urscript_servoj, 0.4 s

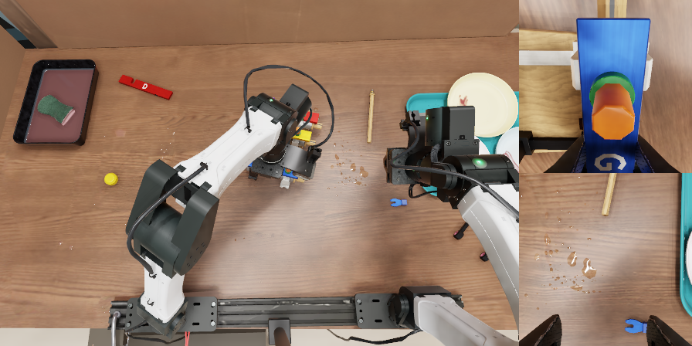R joints 1 73 54 -46 -1 0, 299 -247 158, 42 1 -91, 2 -100 0, 52. L joints -35 119 93 -64 -1 71, 325 24 79, 1 0 -100, -96 29 0, 26. Camera 63 38 795, 33 2 -95, -2 -100 -3
servoj([0.0090, 1.2751, 0.9455, -0.8086, -0.0155, -0.0062]) # right
rq_move(113) # right
servoj([-0.6097, 2.0838, 1.6277, -1.1114, -0.0143, 1.2432]) # left
rq_move(184) # left

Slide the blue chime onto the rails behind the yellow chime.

rq_move(114) # right
servoj([-0.5960, 2.1226, 1.6886, -1.1374, -0.0084, 1.2507]) # left
rq_move(255) # left
